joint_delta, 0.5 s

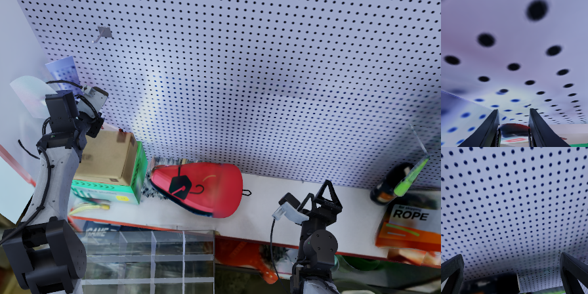R joints -8 79 18 65 11 -80, 372 -312 209, 95 -32 6, -11 -16 98, 92. L joints 11 123 116 -20 4 36, 621 333 258, 88 10 -46, -17 -85 -50, 27. Camera 17 -12 886, 60 -5 -80, -3 -100 4

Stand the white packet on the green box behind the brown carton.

R500500500500500500501 L497496499490501500495
